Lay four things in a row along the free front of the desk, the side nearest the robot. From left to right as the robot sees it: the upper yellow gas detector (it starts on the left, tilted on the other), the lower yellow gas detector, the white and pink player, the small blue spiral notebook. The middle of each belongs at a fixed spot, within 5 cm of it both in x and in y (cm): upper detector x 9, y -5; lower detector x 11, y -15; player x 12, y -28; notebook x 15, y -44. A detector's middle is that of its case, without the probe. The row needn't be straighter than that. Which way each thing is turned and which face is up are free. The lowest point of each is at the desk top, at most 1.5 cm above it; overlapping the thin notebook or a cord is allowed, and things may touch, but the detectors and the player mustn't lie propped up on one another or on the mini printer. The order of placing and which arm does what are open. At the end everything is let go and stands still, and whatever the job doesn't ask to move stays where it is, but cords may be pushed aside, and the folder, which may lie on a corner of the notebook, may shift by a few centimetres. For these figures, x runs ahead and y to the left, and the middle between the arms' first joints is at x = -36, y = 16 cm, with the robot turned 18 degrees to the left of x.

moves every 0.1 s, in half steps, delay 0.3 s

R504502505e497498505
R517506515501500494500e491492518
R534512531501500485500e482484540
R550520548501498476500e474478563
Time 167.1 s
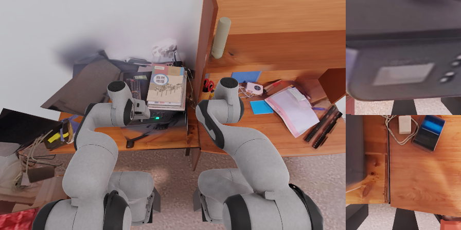C561 R551716365500600499600500502078e554628252 L441715363498600500600502501078e445628248

R559526560500496473500e473476583
R567534570501494471500e478476601
R571546577500490473500e485480616
R570558583499484475500e499488630
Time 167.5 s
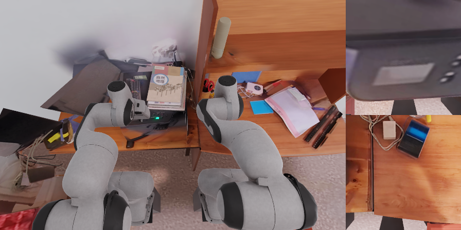C561 R559719372512599500599488503078e551625261 L441715363498600500600502501078e445628248

R566572586499480479500e517496637
R559584586500478487500e538508641
R548598583500474496500e558520637
R535604581503472504500e577534627
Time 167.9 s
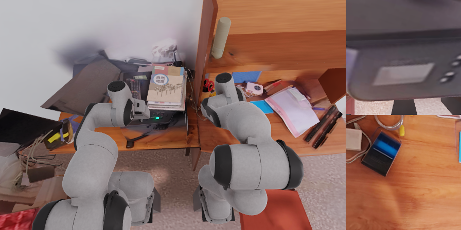C561 R573729387530595502595470512078e550622284 L441715363498600500600502501078e445628248

R520606575508472511500e593546613
R508604572514472521500e618558594
R498604569519474530500e635572583
R489584562519478532500e632578558
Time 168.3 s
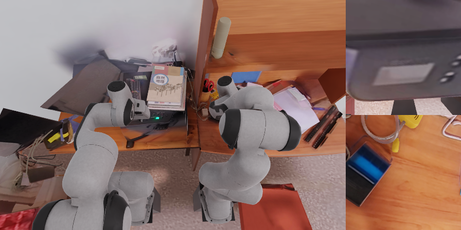C561 R582748402531595508590468530078e562627310 L441715363498600500600502501078e445628248

R483550559525480531500e617576531
R483530552528484532500e611576512
R491520545528490532500e604578499
R495504540527492530500e591574488
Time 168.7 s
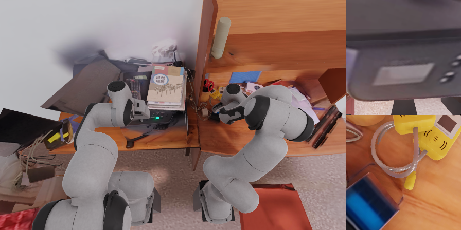C561 R581767416508597525589482543078e587641324 L441715363498600500600502501078e445628248

R499490538526494524500e574564484
R500486527522496518500e557552482
R504488518518498514500e541540485
R503492513512500508500e525524490
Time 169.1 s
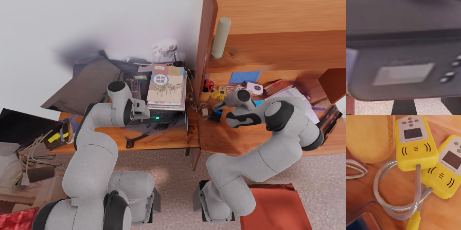C561 R580770424484589544588492547078e606655324 L441715363498600500600502501078e445628248

R499496506e508510497
R496498503
hold
hold
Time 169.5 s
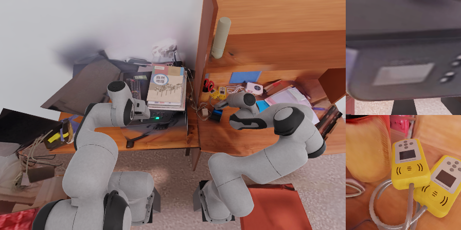C561 R580768428477582553588495547078e614662321 L441715363498600500600502501078e445628248

hold
R493510523496498494500
R485520546493498487500
R470534581489496481500
R463546598488496476500
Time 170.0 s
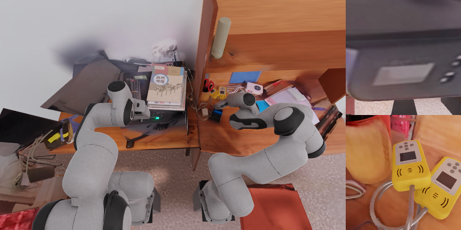C561 R580769428477582553588494547078e613663322 L441715363498600500600502501078e445628248

R471548582491498482500
R483544559497500492500
R497536528
R501530521
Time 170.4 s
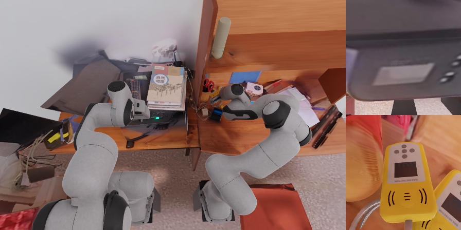C561 R574775443488588546585485550078e608668334 L441715363498600500600502501078e445628248

R495514513
R495504509
R502500501500500500460
R501502498499500502460
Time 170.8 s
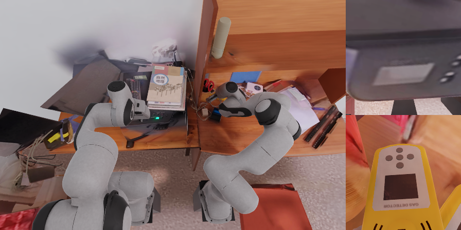C561 R572782450490589545585484550078e605675340 L441715363498600500600502501078e445628248

R499502497499498502460
R499502497500498500460
R499502497500500500460
R498502499500500500460
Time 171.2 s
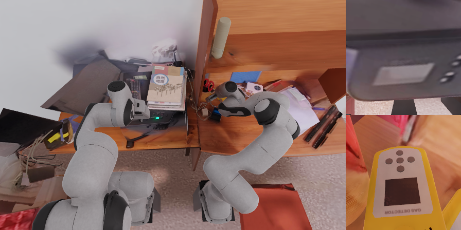C561 R572782450490589545585484550061e605676341 L441715363498600500600502501078e445628248

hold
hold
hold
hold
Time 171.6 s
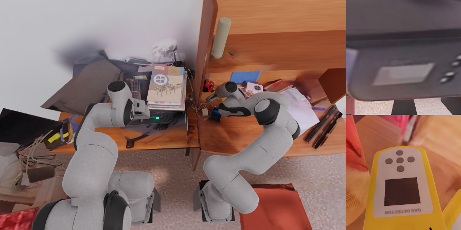C561 R572782450490589545585484551061e605675340 L441715363498600500600502501078e445628248

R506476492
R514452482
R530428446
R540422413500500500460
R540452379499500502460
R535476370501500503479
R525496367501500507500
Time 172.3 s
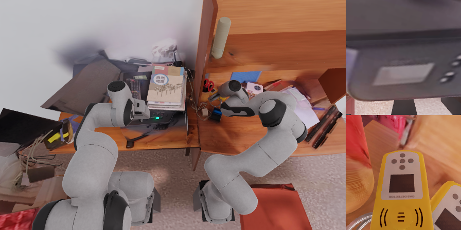C561 R576773444490589545585484551032e607667334 L441715363498600500600502501078e445628248

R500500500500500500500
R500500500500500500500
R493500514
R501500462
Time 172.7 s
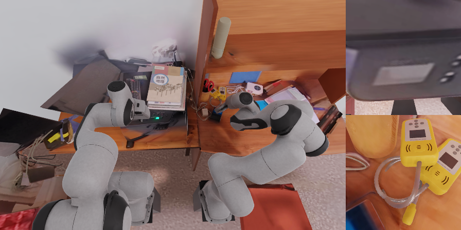C561 R582769420487588545585486551000e608654319 L441715363498600500600502501078e445628248

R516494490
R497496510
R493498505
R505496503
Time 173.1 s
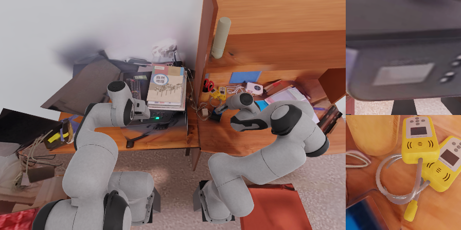C561 R582769420487588545585486551000e608654319 L441715363498600500600502501078e445628248

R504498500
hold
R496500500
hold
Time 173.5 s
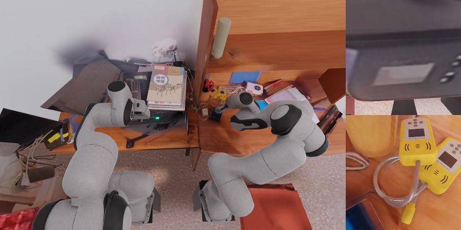C561 R582769421488588545585486551000e608654319 L441715363498600500600502501078e445628248

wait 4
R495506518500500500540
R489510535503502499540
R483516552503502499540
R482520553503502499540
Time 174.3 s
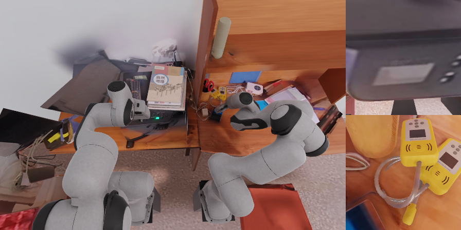C561 R582769421487588545585486551004e608655320 L441715363498600500600502501078e445628248

R486518554502502501528
R487520552504502500517
R485518551
R483518552
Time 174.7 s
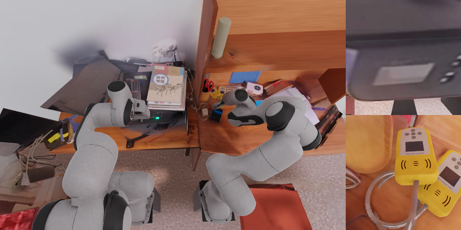C561 R578771430488588547585485550066e607659327 L441715363498600500600502501078e445628248

R485518551503502499500
R485520551
R487526543
R487528538
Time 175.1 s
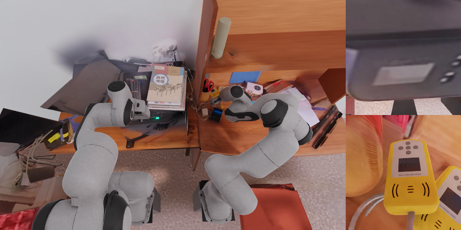C561 R575774440489587549586483548075e606666334 L441715363498600500600502501078e445628248

R492530529
R493528528
R496518516
R498508508
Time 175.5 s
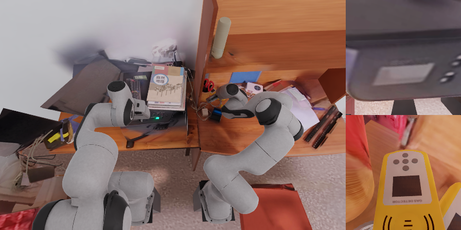C561 R573779448490586550586483548075e605672339 L441715363498600500600502501078e445628248

R502500501500500500460
R502500501500500500460
R500500500500500500460
R500500500500500500460
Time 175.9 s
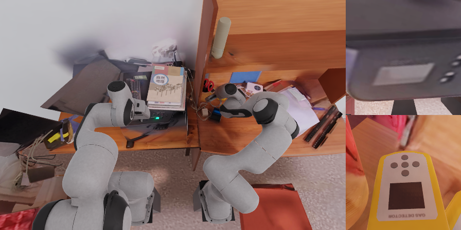C561 R572782451490586550586483548067e604676342 L441715363498600500600502501078e445628248

R500500500500500500460
hold
hold
hold
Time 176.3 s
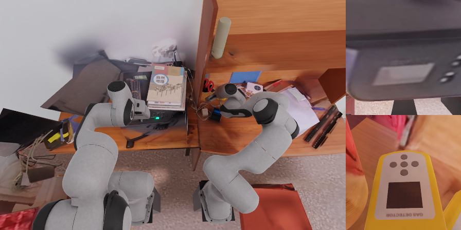C561 R572782451490586550586483548060e604675341 L441715363498600500600502501078e445628248

hold
R505480494
R509462487
R515440470
R519436458
R527452417
R534464385
R534484355502498505490
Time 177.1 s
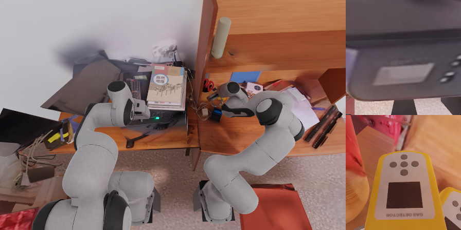C561 R574774448490586550586482547060e605669337 L441715363498600500600502501078e445628248

R531490356503498508490
R519506357503494515490
R513512361504490518490
R509520359504488522490
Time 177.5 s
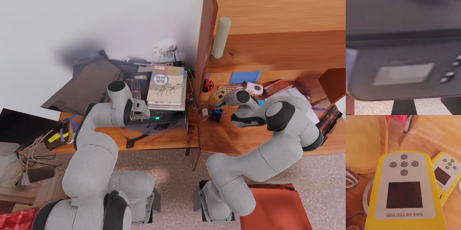C561 R581768424488586550586484548060e607656322 L441715363498600500600502501078e445628248

R507526360504486527490
R499530367506486528490
R500534372505486525490
R497546409503492515490
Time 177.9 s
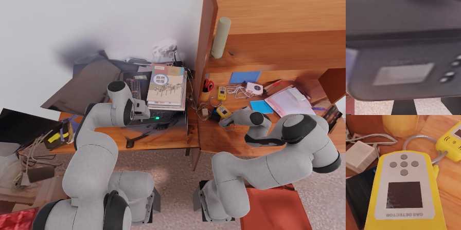C561 R584772394473582550584495554060e616655306 L441715363498600500600502501078e445628248

R494556441503496508490
R489548486
R494534495
R504512502
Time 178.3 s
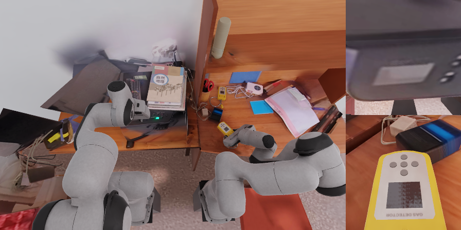C561 R585780370458576549580505560060e625664292 L441715363498600500600502501078e445628248

hold
R496498503
hold
hold
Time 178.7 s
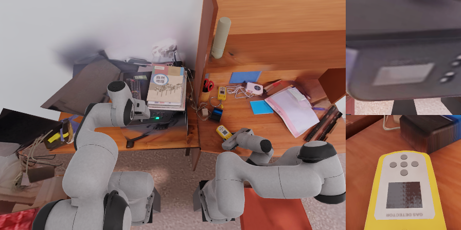C561 R584786368457575550580505560060e629672288 L441715363498600500600502501078e445628248

hold
hold
hold
hold
R500500500500500500519
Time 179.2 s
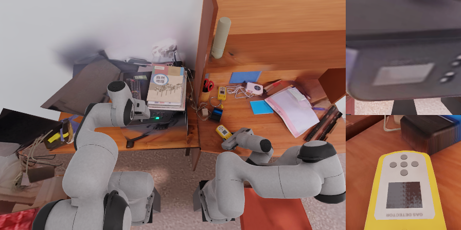C561 R583786369457575550580505560060e629672288 L441715363498600500600502501078e445628248

R500498500500500500519
R500498500500500500518
hold
R501468498
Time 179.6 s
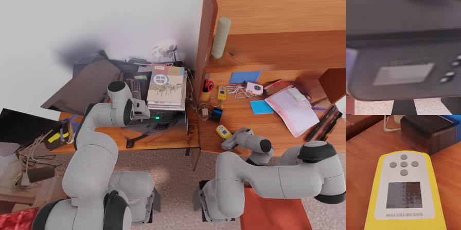C561 R583786369457575550580505560067e629672288 L441715363498600500600502501078e445628248

R500436500
R506422550496518495500
R506434602492536494500
R502468640492548494500
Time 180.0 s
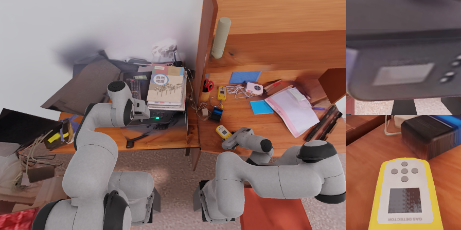C561 R583782369457575551580506560076e628670288 L441715363498600500600502501078e445628248

R506492642491552495500
R514502649491556495500
R508500652492554494500
R501494651491550491500
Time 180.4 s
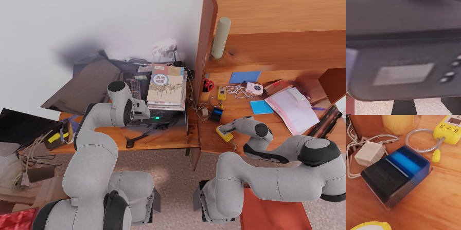C561 R585771390474579555593505536076e626665288 L441715363498600500600502501078e445628248

R504494646492550494500
R507502605493538496500
R507504573495526497500
R503504529497512501500
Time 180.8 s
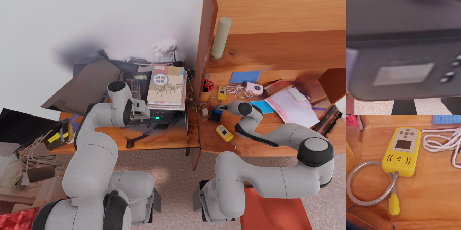C561 R587770420500583555600502497076e630680299 L441715363498600500600502501078e445628248

R502500510
R497502496
R499502497
R496502498
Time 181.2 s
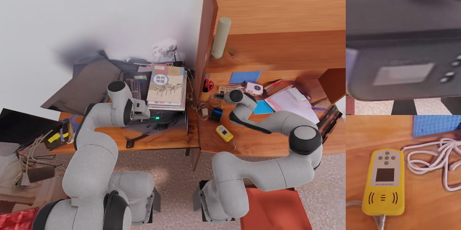C561 R588770433511585552598500480076e628682311 L441715363498600500600502501078e445628248

R496502498
hold
hold
hold
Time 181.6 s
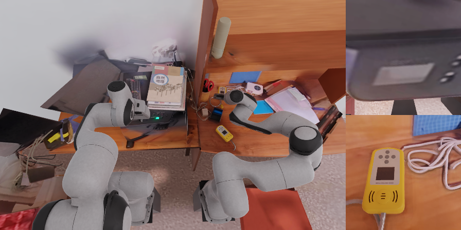C561 R588770433510585552598500481076e628683311 L441715363498600500600502501078e445628248

R503508524495500504500
R506516546494502508500
R511530589489502517500
R513540610486504522500
R499538616488504519500
R478532605492502512500
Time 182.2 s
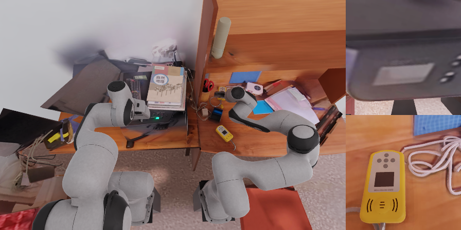C561 R589772439506587549598504479076e627687316 L441715363498600500600502501078e445628248

R465530563
R483534534
R502536505e486504518
R502532501e489500512
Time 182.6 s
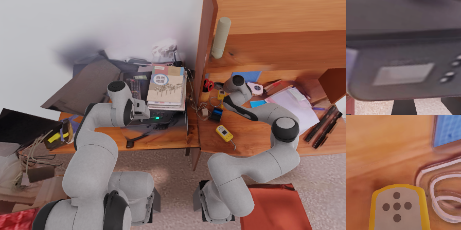C561 R586780459497590543596514477076e620699331 L441715363498600500600502501078e445628248

R500514504
R497500505
R502496501499502497460
R501498498499502497460
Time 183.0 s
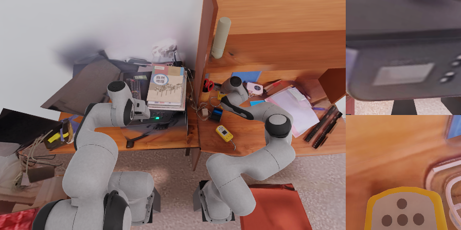C561 R585787461496590543596515477076e617702335 L441715363498600500600502501078e445628248

R498498499501500498460
R499498502500500500460
R502498501500500500460
R502498501500500500460
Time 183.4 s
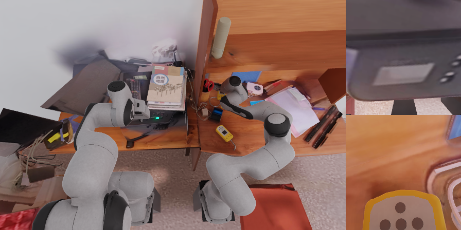C561 R585787462497591542596514477062e616702336 L441715363498600500600502501078e445628248

hold
hold
hold
hold
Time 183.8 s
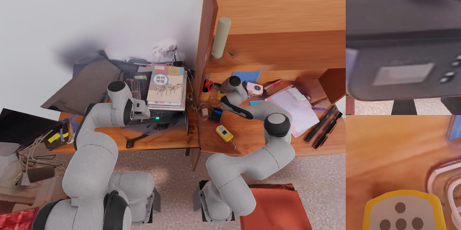C561 R585787462497591542596514477062e616701336 L441715363498600500600502501078e445628248

R509474496
R515448492
R559440460
R593454428
R590480389499494502490
R558488370501486503490
R517496362500482500490e535444392
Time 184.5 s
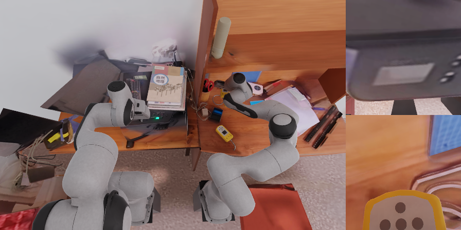C561 R593777458498591542596513476062e620695330 L441715363498600500600502501078e445628248

R509496363501484498490e522440396
R507500360501484498490
R508498358502482501490
R512500358502482501490
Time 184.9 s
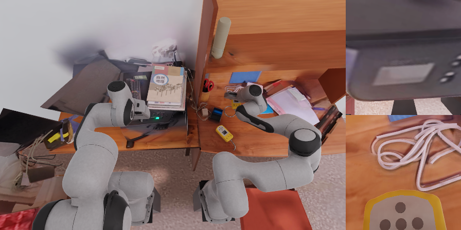C561 R604776432494591542598513486062e630687307 L441715363498600500600502501078e445628248

R512498358500482500490
R503506371500486500490
R497514384502488501490e478464424
R490532419503492499490e489486461
